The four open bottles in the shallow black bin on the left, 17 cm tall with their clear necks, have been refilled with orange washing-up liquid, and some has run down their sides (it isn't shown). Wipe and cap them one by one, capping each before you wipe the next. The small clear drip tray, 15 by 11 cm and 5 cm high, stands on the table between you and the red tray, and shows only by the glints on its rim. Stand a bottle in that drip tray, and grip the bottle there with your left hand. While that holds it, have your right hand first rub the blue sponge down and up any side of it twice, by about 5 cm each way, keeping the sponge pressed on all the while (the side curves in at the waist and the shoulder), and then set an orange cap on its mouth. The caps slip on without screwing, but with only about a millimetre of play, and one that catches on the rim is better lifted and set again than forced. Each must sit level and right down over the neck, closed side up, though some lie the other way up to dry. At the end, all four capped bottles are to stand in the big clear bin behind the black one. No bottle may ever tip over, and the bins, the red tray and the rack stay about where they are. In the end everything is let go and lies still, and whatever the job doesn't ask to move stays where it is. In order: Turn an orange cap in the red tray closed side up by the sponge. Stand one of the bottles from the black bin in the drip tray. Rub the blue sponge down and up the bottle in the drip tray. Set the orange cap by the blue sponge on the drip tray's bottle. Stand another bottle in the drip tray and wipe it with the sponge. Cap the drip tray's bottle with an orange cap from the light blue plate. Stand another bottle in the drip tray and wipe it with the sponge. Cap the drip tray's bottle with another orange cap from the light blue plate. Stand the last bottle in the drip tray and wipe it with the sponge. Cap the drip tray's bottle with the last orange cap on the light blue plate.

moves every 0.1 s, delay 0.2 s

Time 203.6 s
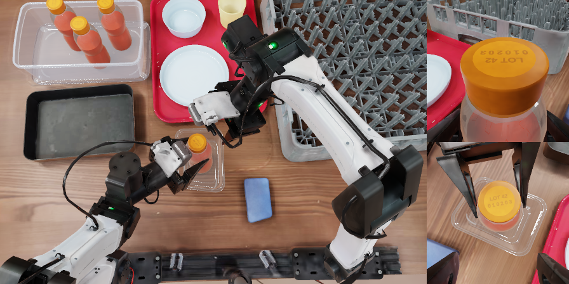C573 R508674311456587478459503591059 L496692307576530557561498420060

R559487498503531494500 L500417510510492495490
R550490502503529494500 L496398502512488495490
R534497503501521495500 L475400509515486495490
R524501503499515496500 L454411522517485496490
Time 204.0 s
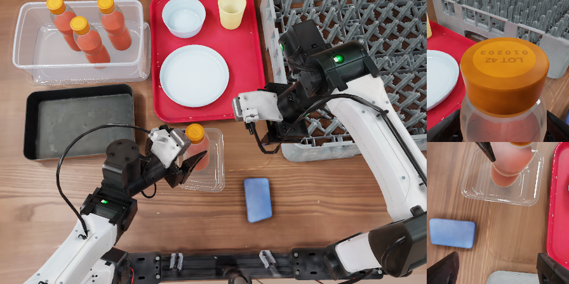C573 R526669309456589490483502599059 L494687309573535558564494423060

R514502503499509497500 L437439534512485498490
R510501504500506498500 L434458536509488500490
R507500503501504499500 L438461538510493501490
R507500503501503499500 L441459538512495502490
